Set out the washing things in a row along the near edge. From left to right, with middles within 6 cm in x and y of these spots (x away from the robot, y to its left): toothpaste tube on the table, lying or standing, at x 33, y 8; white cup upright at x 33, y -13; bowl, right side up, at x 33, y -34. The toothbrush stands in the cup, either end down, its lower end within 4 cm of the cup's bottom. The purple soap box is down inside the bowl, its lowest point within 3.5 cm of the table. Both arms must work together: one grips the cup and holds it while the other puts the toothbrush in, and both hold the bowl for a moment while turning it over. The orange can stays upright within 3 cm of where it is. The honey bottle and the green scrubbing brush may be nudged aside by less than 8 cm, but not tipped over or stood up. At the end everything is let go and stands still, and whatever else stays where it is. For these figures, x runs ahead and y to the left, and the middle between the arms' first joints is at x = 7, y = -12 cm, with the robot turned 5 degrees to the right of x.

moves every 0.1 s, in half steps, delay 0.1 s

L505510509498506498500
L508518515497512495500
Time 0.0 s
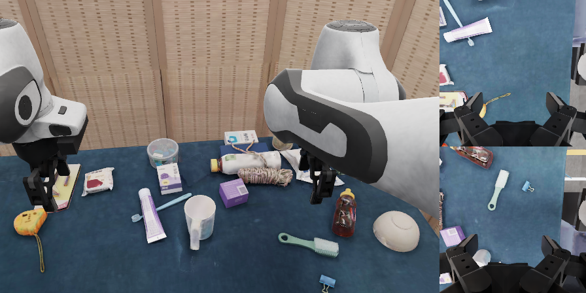C541 R551638380500600500508500400085e560553261 L428637371500600501507501400085e435554253

L518538533495524491500
L527558548492534487500
L536572562488542484500
L539578568484544482500
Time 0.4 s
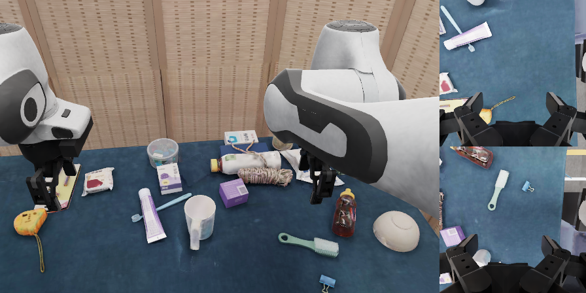C541 R551638380500600500508500400085e560553261 L429641374502600500496500400085e434552257

L540578572484546482500
L538578574484546482500
L538578576484546482500
L536578576484546482500
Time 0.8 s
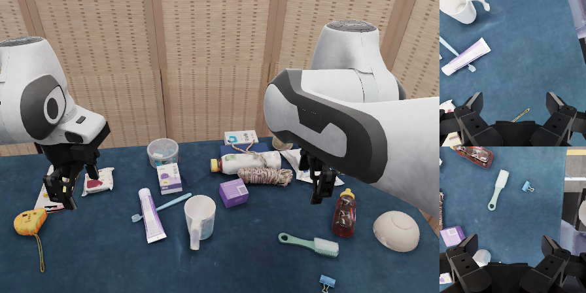C541 R551638380500600500508500400085e560553261 L435651383509599493474496403085e431547274

L536578576484546482483
L536578576486546482483
L536578576486546484486
L536580576486546484500
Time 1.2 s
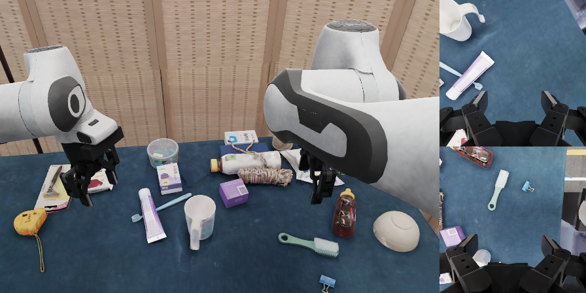C541 R551638380500600500508500400085e560553261 L440661391514598485453493412070e431546294

L536580576486546484500
L536580574486548482500
L536580572484548482500
L538580570484548482500
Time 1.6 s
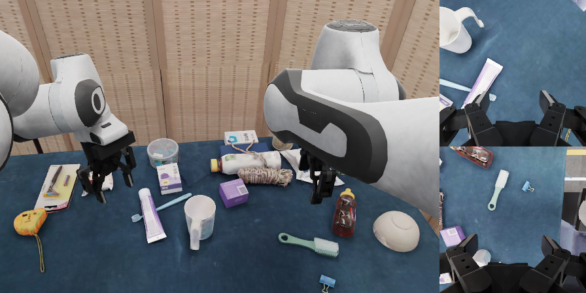C541 R551638380500600500508500400085e560553261 L444671401517596477434494425068e434549313

L540578570484546482500
L543578569484546482500
L541578564484546484500
L538574560484542484500
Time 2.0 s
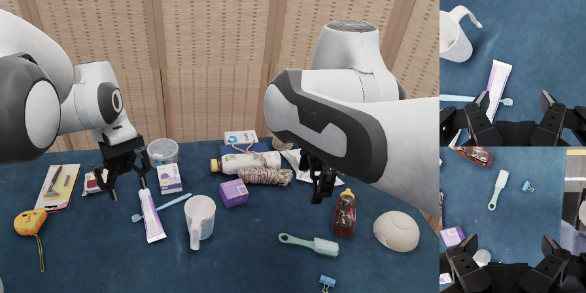C541 R551638380500600500508500400085e560553261 L449681409517593468418496443068e436556329

L533566551486536486500
L526556544488530486500
L519546535490524488500
L513534524491518491500
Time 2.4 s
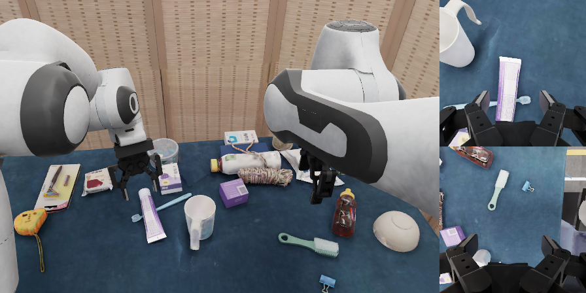C541 R551638380500600500508500400085e560553261 L454690416516591461409498458068e439565341

L508528515491514493500
L507526509493512495500
L507524505493510495500
L506520503493508495500
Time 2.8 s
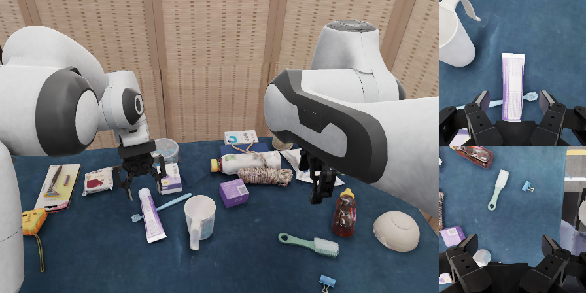C541 R551638380500600500508500400085e560553261 L455694419516590459407500463068e439569346

L504522499494506497500
L503522496494506497500
L503520494494506497500
L501518496496504497500
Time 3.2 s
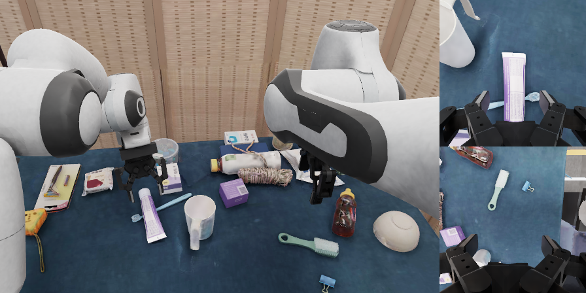C541 R551638380500600500508500400085e560553261 L456696418516589458407500464068e439570347

L500516498
L500514498
L500512500
L500512500
L500512500
L502512500
L502512500
L500510500
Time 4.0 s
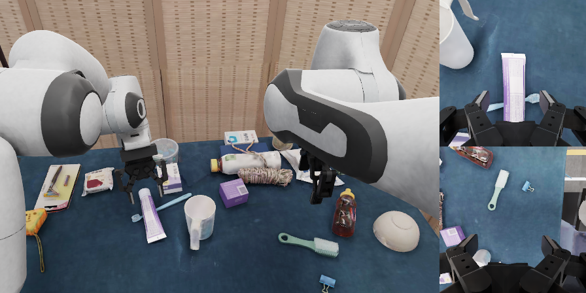C541 R551638380500600500508500400085e560553261 L456697418516589457406500465068e439571348

L500508502
L500508502
L502508502
L502508502
L502506502
L500506502
L500506502
L500506502
L500504502
L500504502
hold
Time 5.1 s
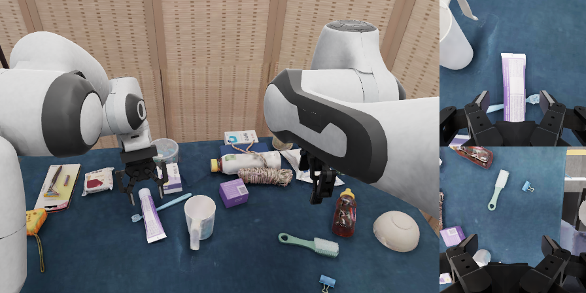C541 R551638380500600500508500400085e560553261 L456698418516588456406500465068e439571348

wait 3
L501510494
L504522488
L507538481
L510552475
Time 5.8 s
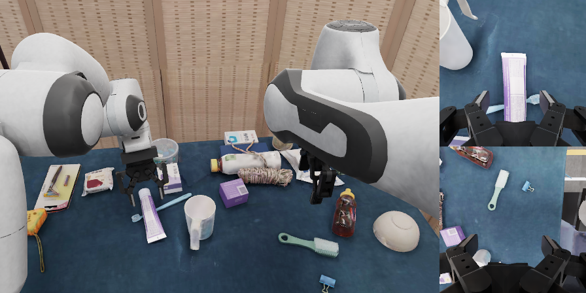C541 R551638380500600500508500400085e560553261 L456699417516588456406500466068e439572349

L510554471
L508552469
L508544471
L506536473
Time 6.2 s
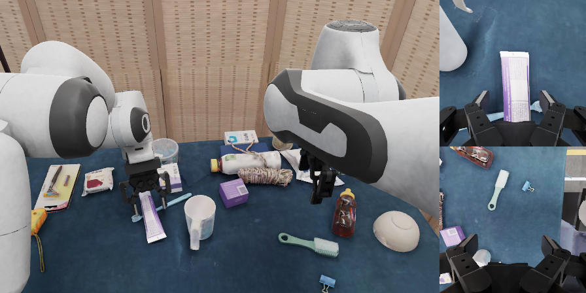C541 R551638380500600500508500400085e560553261 L458707415516588455406500466068e440574351

L505530477
L505524479
L505516482
L504510484
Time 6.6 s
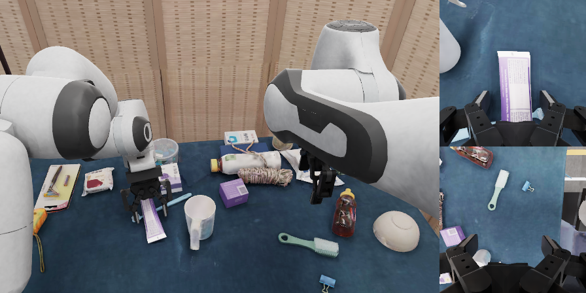C541 R551638380500600500508500400085e560553261 L458712413516588455406500467068e440576352

L504506488
L504502488
L503502490502498498460
L503500490502498498460
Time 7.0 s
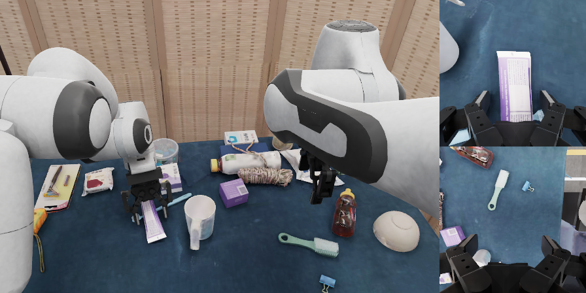C541 R551638380500600500508500400085e560553261 L458712412515588455406500467066e440576352

L503502490502498498460
L503502490502498498460
L500504488500498500460
L498504486500498500460
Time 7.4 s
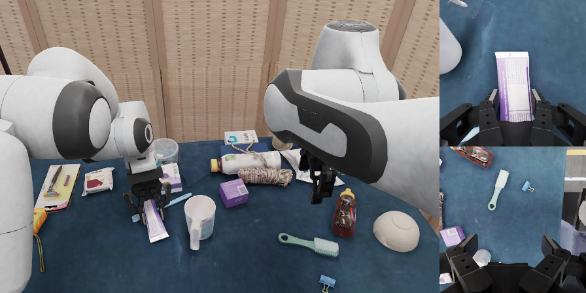C541 R551638380500600500508500400085e560553261 L459712413516588456406500467041e440576352

L496484485500498500460
L496462485500498500460
L490430470500496502490
L484398453
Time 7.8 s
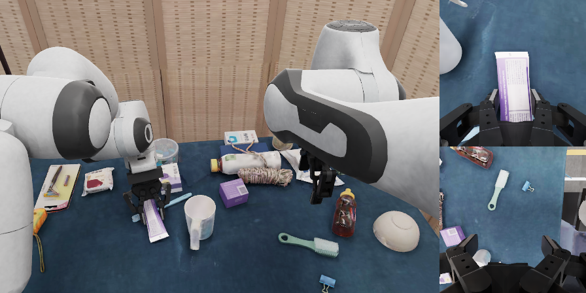C541 R551638380500600500508500400085e560553261 L459711413516588456406501467041e440575352

L474404426497492504490
L466422400497490506490
L460446385495488507490
L459470375495486507490
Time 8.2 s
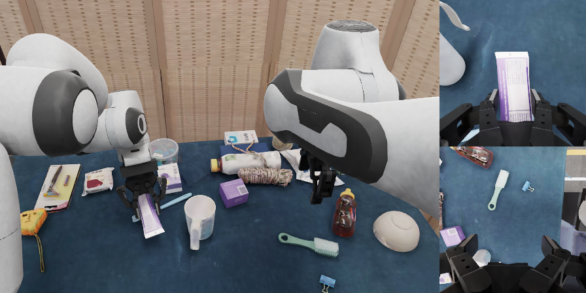C541 R551638380500600500508500400085e560553261 L457702409517588456406501466041e439569346

L459482375495486507490
L460490381497484508490
L464492384499484508490
L466492384499484508490
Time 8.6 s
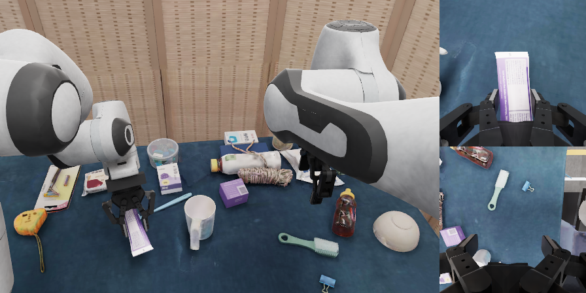C541 R551638380500600500508500400085e560553261 L451700392517586452407498462041e437562338

L468492386501484508490
L470492385501484508490
L470492385501484508490
L472492387501484508490
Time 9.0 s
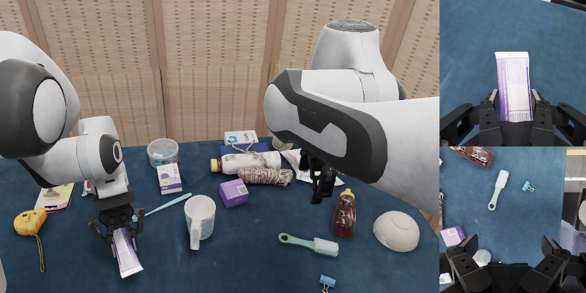C541 R551638380500600500508500400085e560553261 L446702378517585451409495459041e435557332

L472496387501484508490
L471500389501484508490
L475500395501484508490
L481496423501486506490
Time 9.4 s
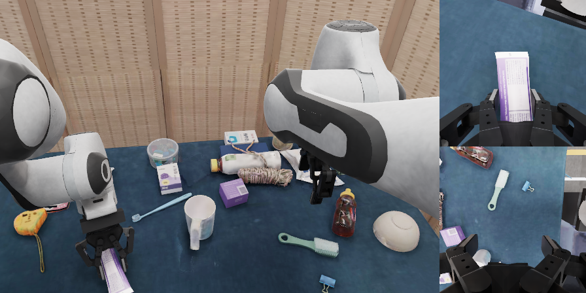C541 R551638380500600500508500400085e560553261 L442703365518585450411492455041e434554326

L485500435501488506490
L490506446503490507490
L492506456503490507490
L493512463503492505490
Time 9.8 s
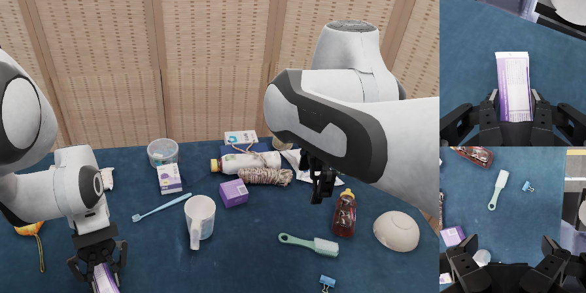C541 R551638380500600500508500400085e560553261 L440705357518584450412491453041e433553323

L494514471503492505490
L495516475501492504490
L497518479501492504490
L499520482502492502490
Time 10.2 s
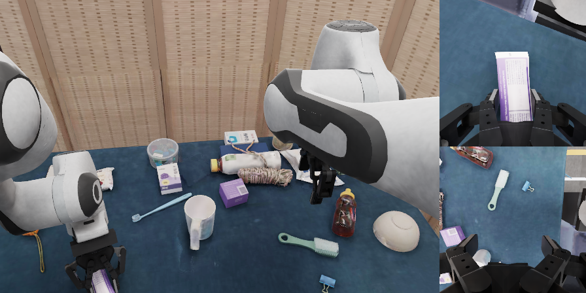C541 R551638380500600500508500400085e560553261 L440707355518585450413490452041e433553323

L498524484502492502490
L500520484500492502490
L502520484500492502490
L502520486500492500490
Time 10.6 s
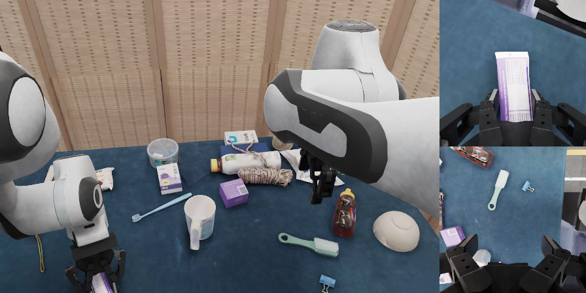C541 R551638380500600500508500400085e560553261 L439710354517585450413489452041e433554325

L504514488502494500490
L504510488
L503506490
L503504490
